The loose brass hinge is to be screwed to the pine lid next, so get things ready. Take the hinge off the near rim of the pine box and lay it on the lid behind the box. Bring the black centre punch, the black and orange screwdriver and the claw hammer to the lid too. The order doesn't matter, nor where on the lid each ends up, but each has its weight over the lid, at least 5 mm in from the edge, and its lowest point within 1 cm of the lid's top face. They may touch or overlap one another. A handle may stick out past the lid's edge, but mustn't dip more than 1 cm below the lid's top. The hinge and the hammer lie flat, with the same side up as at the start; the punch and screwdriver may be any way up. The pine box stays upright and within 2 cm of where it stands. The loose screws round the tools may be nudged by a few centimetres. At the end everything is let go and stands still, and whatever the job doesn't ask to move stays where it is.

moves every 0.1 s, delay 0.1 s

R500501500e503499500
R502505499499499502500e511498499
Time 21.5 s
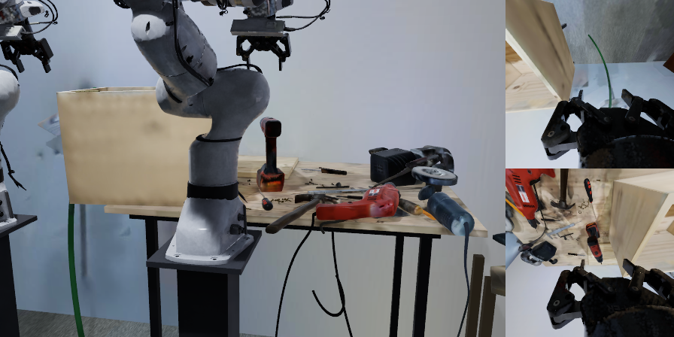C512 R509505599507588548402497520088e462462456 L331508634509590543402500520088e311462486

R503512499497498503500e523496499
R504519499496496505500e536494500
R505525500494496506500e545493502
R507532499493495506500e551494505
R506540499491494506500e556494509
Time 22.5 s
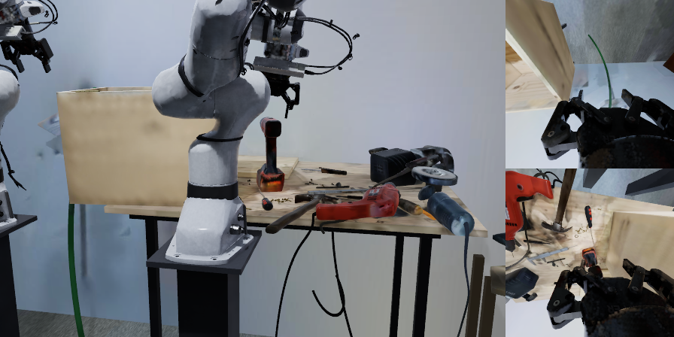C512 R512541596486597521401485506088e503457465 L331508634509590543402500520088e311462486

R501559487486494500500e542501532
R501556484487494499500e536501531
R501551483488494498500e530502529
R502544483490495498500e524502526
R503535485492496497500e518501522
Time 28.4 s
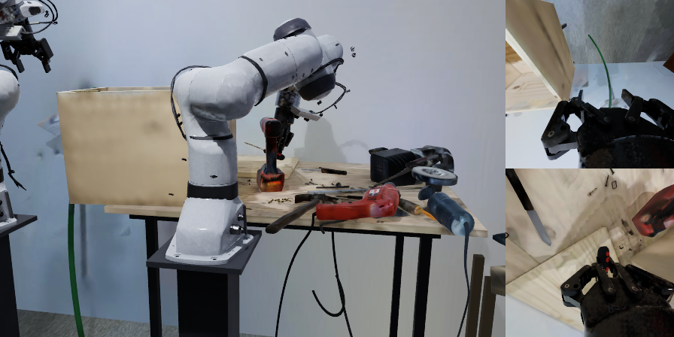C512 R518581683479597486442476422023e533498572 L331508634509590543402500520088e311462486

R456509506499486504490
R474519497499492503490
R486524496500497501490
R497521497
R499516498
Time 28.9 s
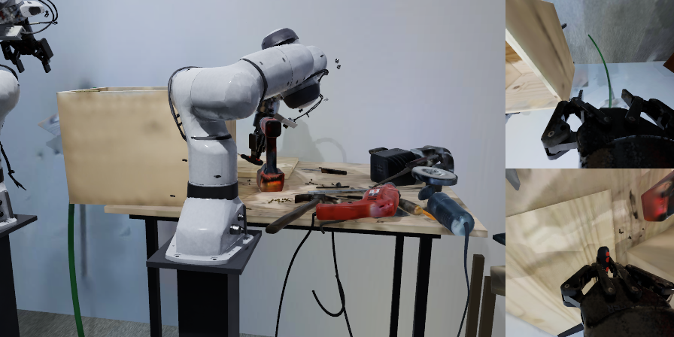C512 R501588686477595481458473413023e525503580 L331508634509590543402500520088e311462486

R501507500
R501503501
R501502501500500500516
R501502500500500500516
R502502500500500500516
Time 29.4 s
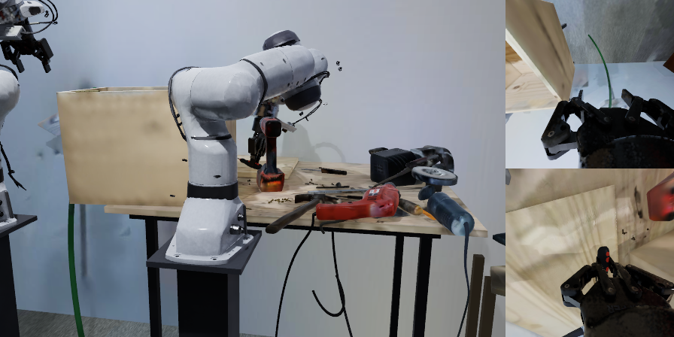C512 R500591685477596481458473413026e526504580 L331508634509590543402500520088e311462486

R502501500500500500509
hold
hold
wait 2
R500492501
R499482503
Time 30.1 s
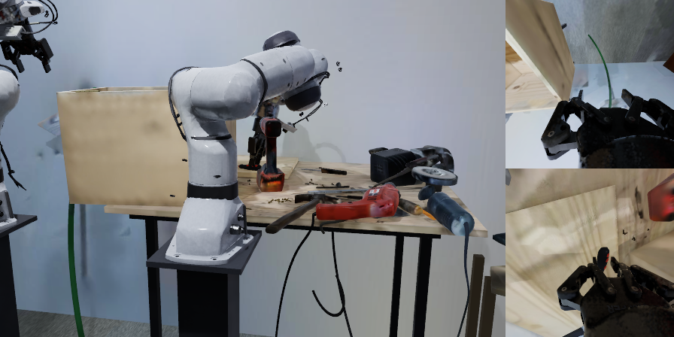C512 R500591685477596481458473413039e526505580 L331508634509590543402500520088e311462486

R497461507500502499500
R496449511499504499500
R498439508499507498540
R501437504500510498540
R504437494501513498540
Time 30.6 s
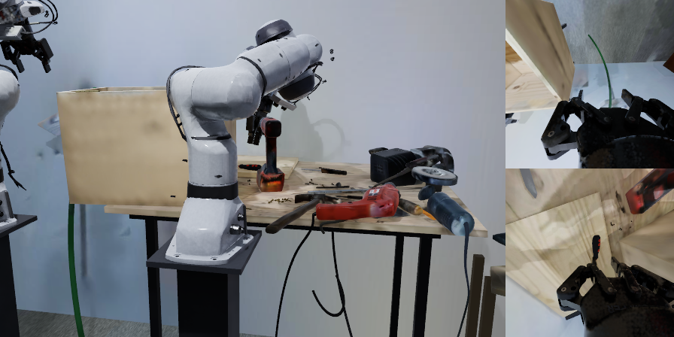C512 R500568690478596483451474417046e522496580 L331508634509590543402500520088e311462486

R507438485501515498537
R506442475500516497528
R504444469501516497519
R502450460501516496510
R502455454502517496500
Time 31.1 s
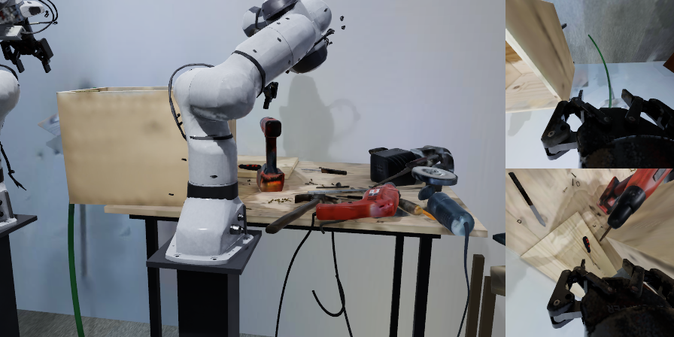C512 R503539682479597490431478432087e526480569 L331508634509590543402500520088e311462486

R498463447502516496500
R495466444502515497500
R492472441501514497500
R491474440502514496500
R486479439502514496500
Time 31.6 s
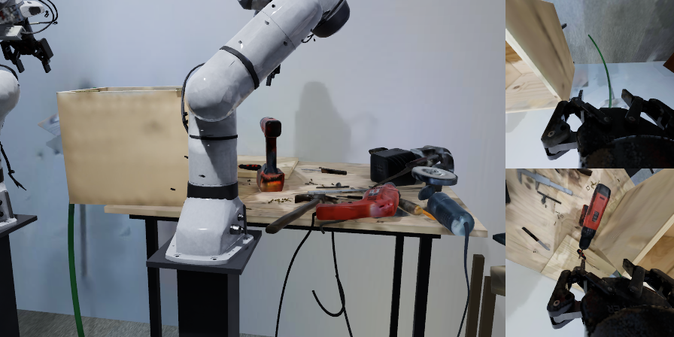C512 R502517654485599499411486456088e532460536 L331508634509590543402500520088e311462486

R483482438502514496500
R478487440501513497500
R474489441501512497500
R467494443500511497500
R464496444500511497500
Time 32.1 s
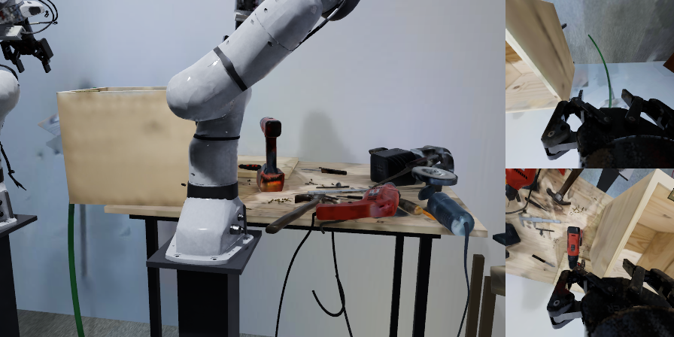C512 R491508624492600503403493477088e531455508 L331508634509590543402500520088e311462486

R461500447500511497500
R460501448500510497500
R459503448500510498500
R459503449500510498500
R463503451500509498500
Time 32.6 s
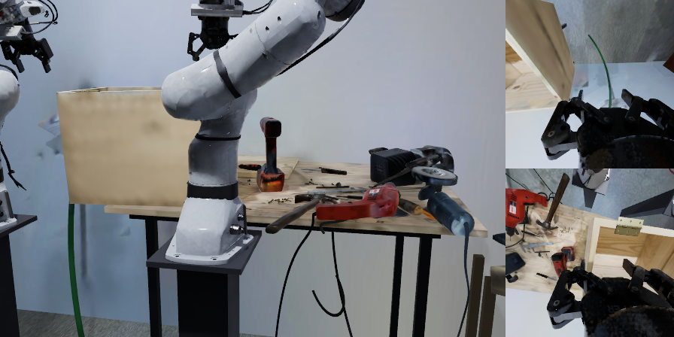C512 R470508597497600504400497496088e531459492 L331508634509590543402500520088e311462486

R465503454499508498500
R475502466499506499500
R483501476499505499500
R493501489
R498501496
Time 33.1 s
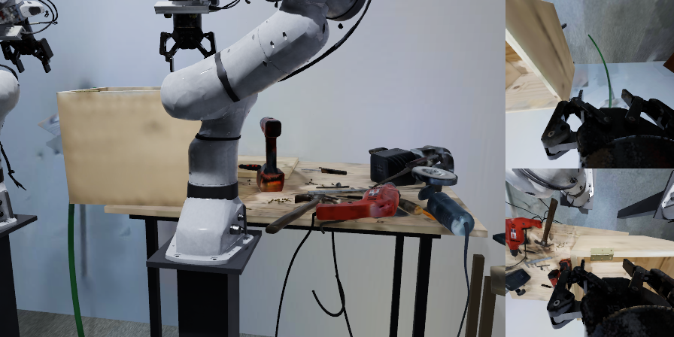C512 R457508580500600504400500506088e530461485 L331508634509590543402500520088e311462486

hold
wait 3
R499509500
R499517501
R499522502
R500520502501499501500
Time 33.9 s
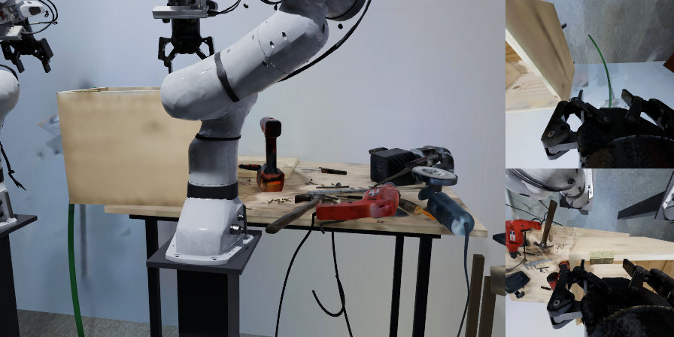C512 R456512579501600503400500507088e530462485 L331508634509590543402500520088e311462486

R500516501
R500513501
R500507501500501500460
R500502501500501500460
R500500501500500500460
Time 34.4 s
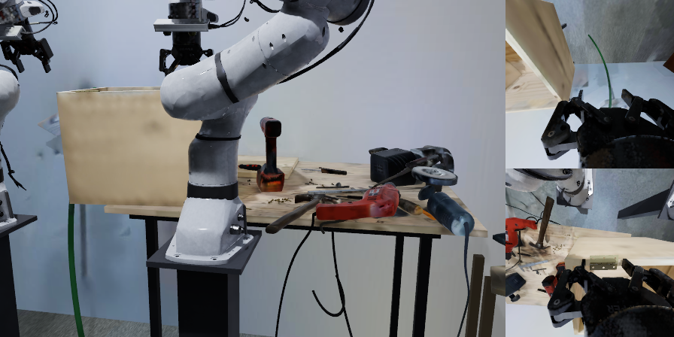C512 R456519579500600504400500507080e531463484 L331508634509590543402500520088e311462486

R500501500500500500460
R499493500500500500460
R500482500500500500460
R506475502500500500460
R512476503499500499460
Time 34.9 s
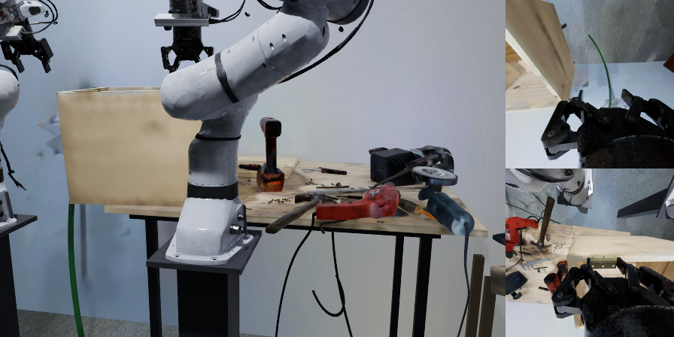C512 R457514580500600504400499507064e531463484 L331508634509590543402500520088e311462486

R508489503
R503497502
hold
hold
hold
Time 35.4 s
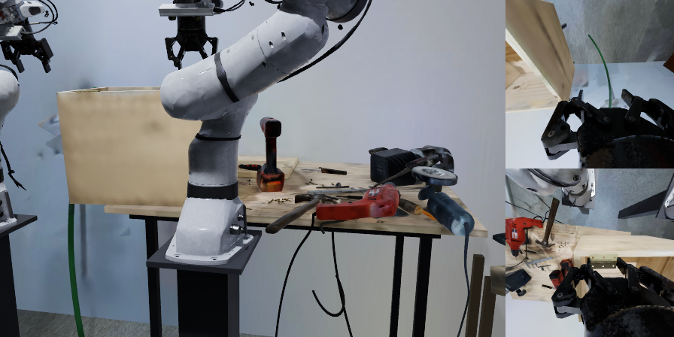C512 R460509581500600504400500507064e531462485 L331508634509590543402500520088e311462486

hold
R507498507501496501490
R514496514502492502490
R529496528502486504490
R539497536501480504490
R547500543501478504490
R548501543501477503490
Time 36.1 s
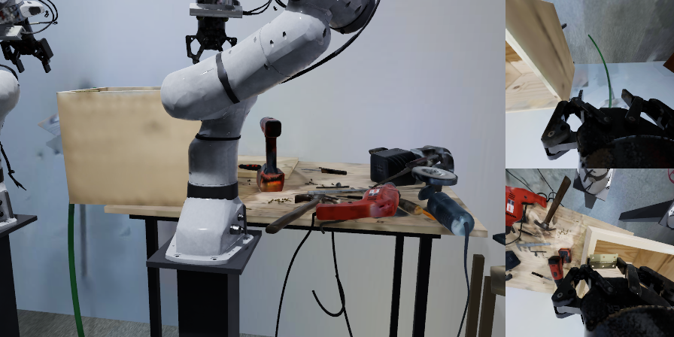C512 R473508593494600506402496482064e535465488 L331508634509590543402500520088e311462486

R549505542501478502490
R549509542500479502490
R548513544500481501490
R546515545500482500490
R544517547501482499490
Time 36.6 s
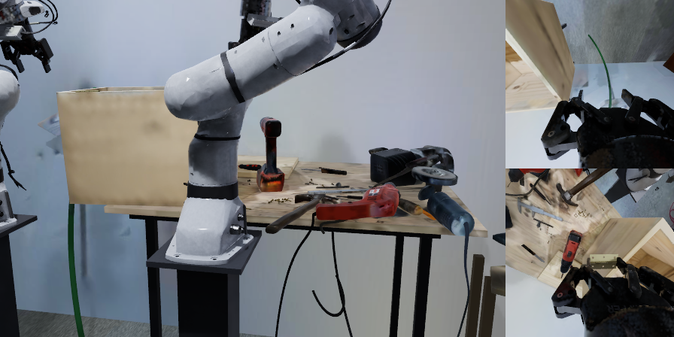C512 R496512613489599505414493450064e542469498 L331508634509590543402500520088e311462486

R542519547501482500490
R541523548501483500490
R540524548501483500490
R537527549501482500490
R535530549500482500490
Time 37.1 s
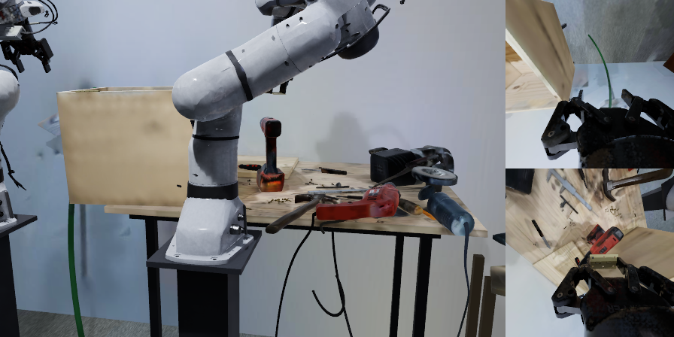C512 R520525639488599503437495422064e546473519 L331508634509590543402500520088e311462486

R529536549501481500490
R525539548501480500490
R516545544501480500490
R511549542500481500490
R500554539500481501490
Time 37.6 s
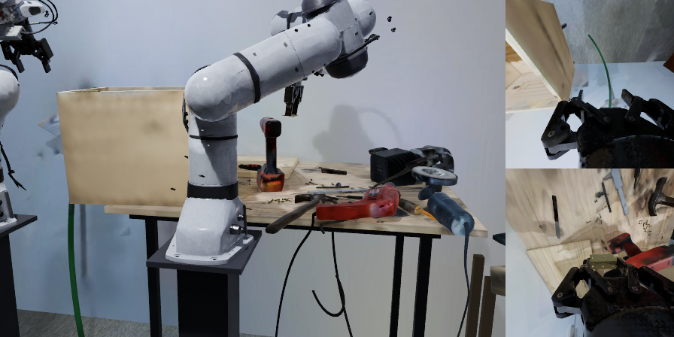C512 R532546662488599500469496405064e547483542 L331508634509590543402500520088e311462486

R495555535500482501490
R489556530501483500490
R486557526501484500490
R483556522500487500490
R484554520500490500490
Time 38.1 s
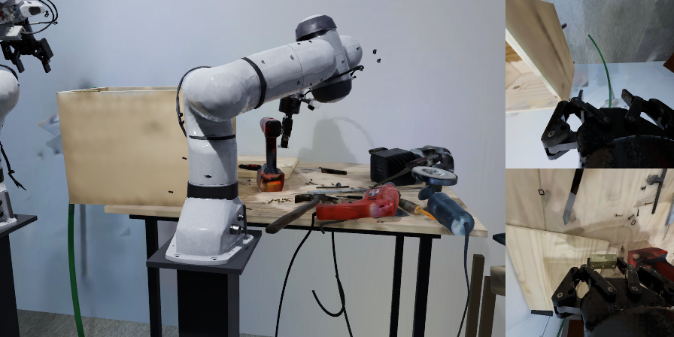C512 R527572676488599497498496400064e544497559 L331508634509590543402500520088e311462486

R489540513500494500490
R494529507
R500517502
R500514501
R499508501
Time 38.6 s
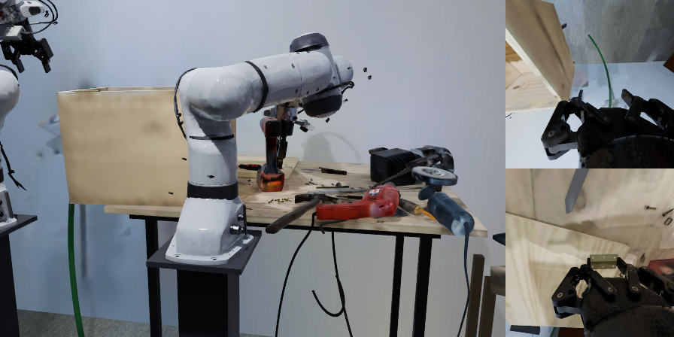C512 R522593682488599495508496400064e540507567 L331508634509590543402500520088e311462486

R500502501
R500499501500499500514
R500499501500499500514
R500500501500500500514e498494501
R500500500500500500508e499494500
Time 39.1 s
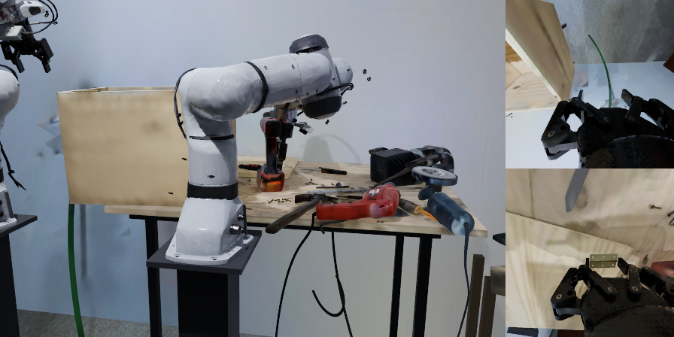C512 R522595682488599495509496400070e540508567 L331508634509590543402500520088e311462486

hold
hold
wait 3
R501490498
R502480496
R512471483500501500500
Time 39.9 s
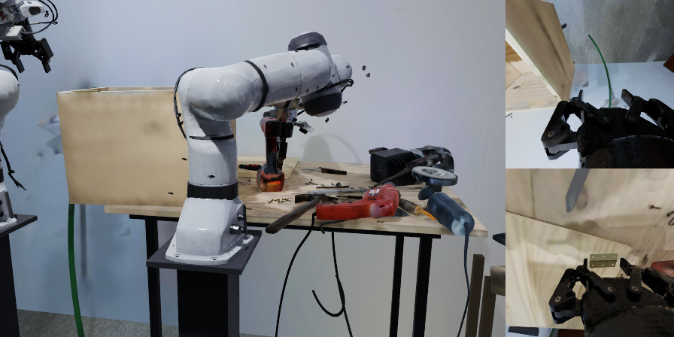C512 R522593682488599495509496400078e541506565 L331508634509590543402500520088e311462486

R519470471500502499500
R530482454500505499460
R533492445501507499460
R534499442501508498460
R534500444502508497467
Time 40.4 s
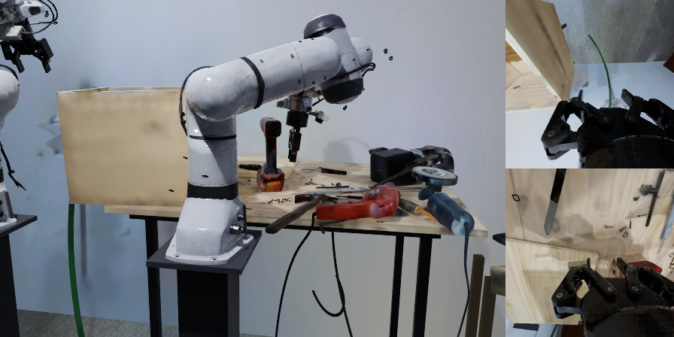C512 R536583663489599496500496400060e549497547 L331508634509590543402500520088e311462486

R534499445501508497477
R534499445501507497486
R535499444501507497500
R534498444502508497500
R534499445501508497500
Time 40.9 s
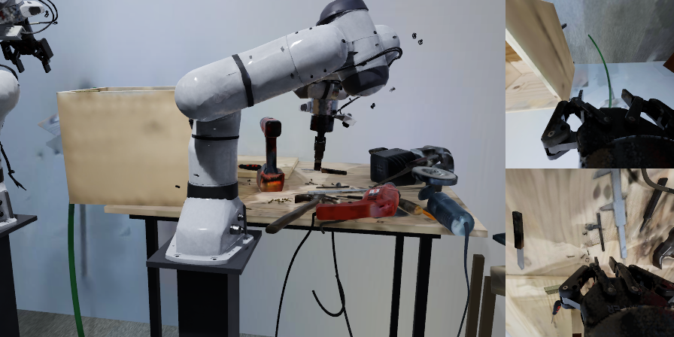C512 R554583633493600498486497401032e555491517 L331508634509590543402500520088e311462486

R535500444501507496500
R532501448500507496500
R530500451501507497500
R522500464500505498500
R515500476500503498500
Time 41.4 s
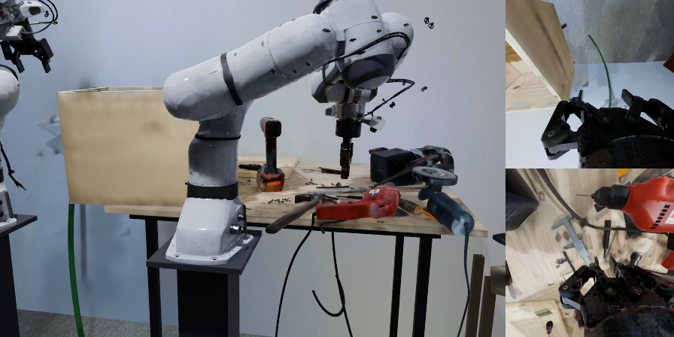C512 R570584608498600499473499404032e551487494 L331508634509590543402500520088e311462486

R506500492
R502499500
hold
hold
hold
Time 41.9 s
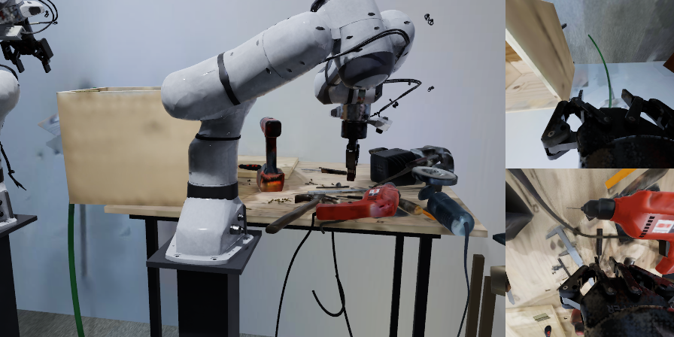C512 R574584602499600499470499404032e549486489 L331508634509590543402500520088e311462486

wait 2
R507509499
R514518498501500499500
R514529498
R510533499
R505526500
R503518502
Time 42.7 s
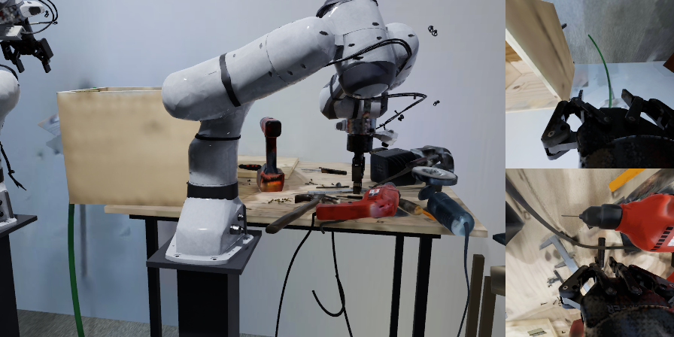C512 R578593600500600500470500405032e551490490 L331508634509590543402500520088e311462486

R500507501500500500468
R500503500500500500468
R500501500501500500471
R500501500500500500481
R494501502500500500484
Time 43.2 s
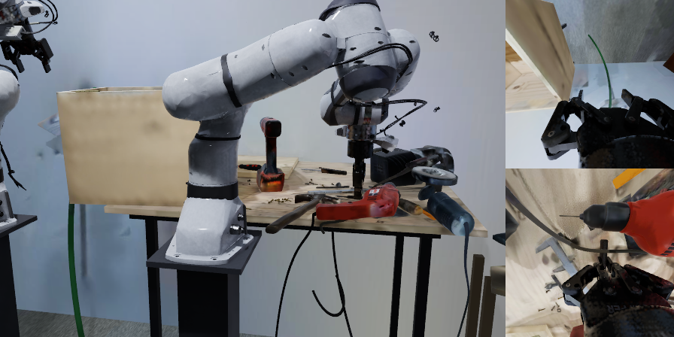C512 R579598601500600500470500405016e552492491 L331508634509590543402500520088e311462486

R487500504500500500484
R482500505500500500484
R483500504
R485497504
R485495505
